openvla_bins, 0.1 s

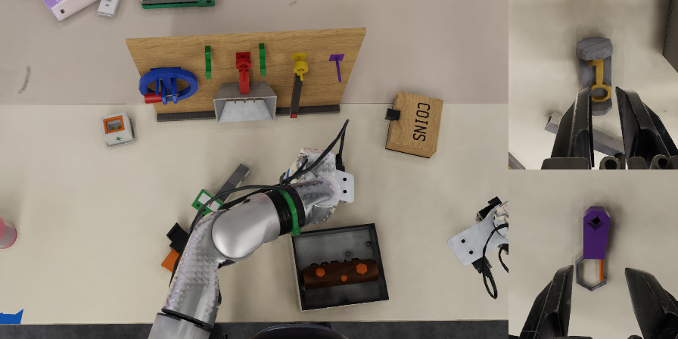R 400 104 917, 13 22 97, -50 -83 25, 39. L 61 50 931, -15 29 95, -4 95 -30, 18. Camera 959, 0 -29 -96

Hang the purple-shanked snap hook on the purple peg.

128 128 128 128 128 126 127 128 128 128 128 128 128 55
